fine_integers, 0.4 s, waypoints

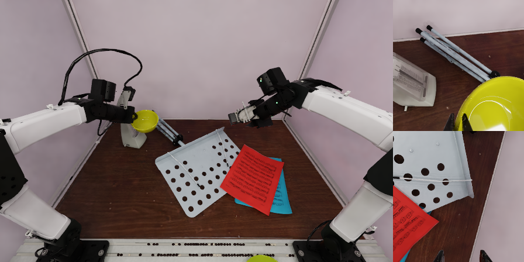R 376 -184 259, 52 32 -79, 75 26 60, 34. L 435 285 238, 73 -28 -62, -26 -96 13, 8. Camera -169 19 649, 78 0 -63, 0 -100 1
37625,-18380,25916,15447,22700,8557,3356,43524,28459,23813,26261,-2643,12373,817

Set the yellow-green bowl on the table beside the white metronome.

37623,-18381,25914,15447,22701,8556,3374,39635,37177,17747,27354,1276,10655,0
